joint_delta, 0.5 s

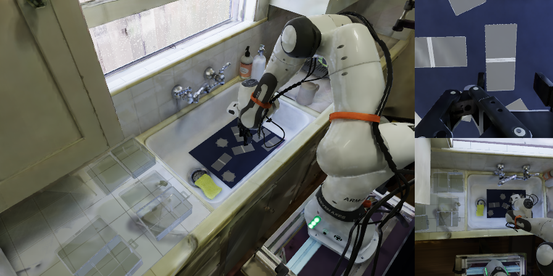R joints -28 48 6 -120 -29 168 -59, 502 -171 -94, -1 -3 -100, -89 45 -1, 61. Camera -49 565 868, 51 -46 -73, -67 -74 0

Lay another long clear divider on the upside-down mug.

R496540497529490521485501
